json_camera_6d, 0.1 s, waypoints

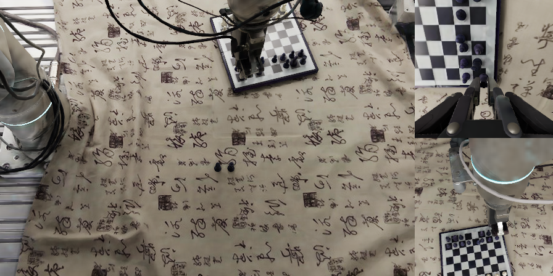R 81 -151 900, 0 37 93, 25 90 -36, 10. Camera 836, -1 -37 -93
{"arm": {"position": [0.081, -0.151, 0.900], "rotation": [0.968, -0.235, 0.091, 0.252, 0.898, -0.361], "gripper": 0.010}}

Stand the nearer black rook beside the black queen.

{"arm": {"position": [0.088, -0.156, 0.882], "rotation": [0.967, -0.245, 0.077, 0.256, 0.898, -0.358], "gripper": 0.000}}
